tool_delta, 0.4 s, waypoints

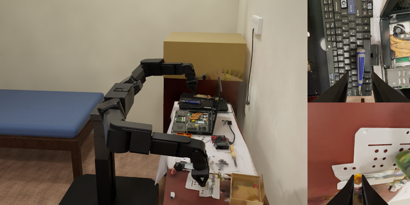R 203 771 1132, 18 98 11, 19 -14 97, 12. L 279 677 2068, 28 96 -4, -27 4 -96, 37. Base. Camera 807, 0 34 94, 100 0 0

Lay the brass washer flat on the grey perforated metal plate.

R504502515500502500488 L500500500500500500501 B500500500
